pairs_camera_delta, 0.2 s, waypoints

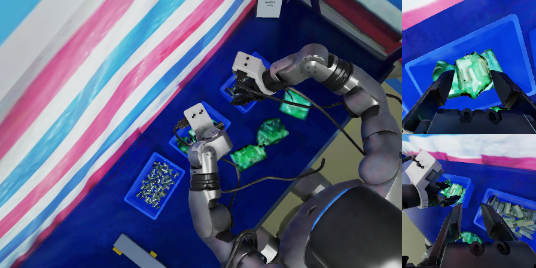R 87 -93 806, -65 26 71, 28 -79 55, 33. L 3 -2 869, -19 -15 97, 87 -48 10, 65. Camera 890, 0 -14 -99

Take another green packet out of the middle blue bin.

R: position x=+0 y=+0 z=+0 rotation rx=+0.1 ry=+0.0 rz=+0.0 grip=+1 | L: position x=+2 y=+0 z=+7 rotation rx=+0.1 ry=-1.1 rz=+1.1 grip=+1
